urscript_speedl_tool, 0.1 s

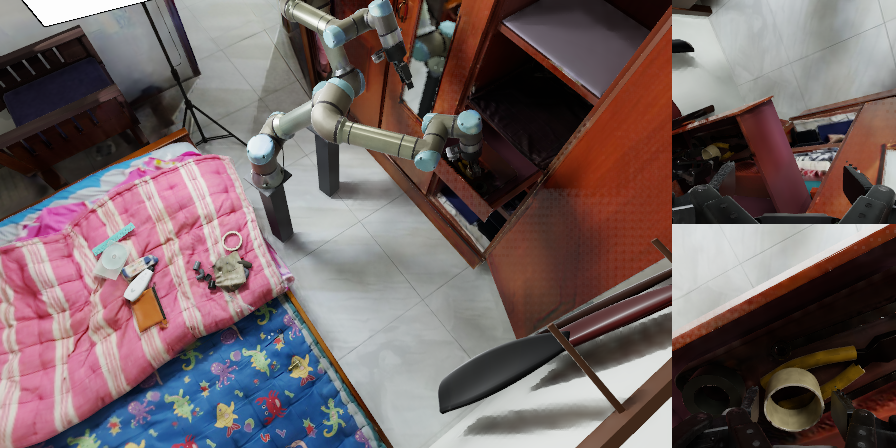R 522 1399 946, 31 95 4, -14 0 99, 62. L 269 1248 1231, 41 82 -41, -14 50 85, 88. Camera 1888, -1 89 45, 100 1 0

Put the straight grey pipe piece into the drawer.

speedl(in_tool([-0.003, -0.005, -0.104, 0.00, 0.00, 0.00]), a=5) # right
rq_move(76) # right
speedl(in_tool([0.000, 0.000, 0.000, 0.00, 0.00, 0.00]), a=5) # left
rq_move(1) # left
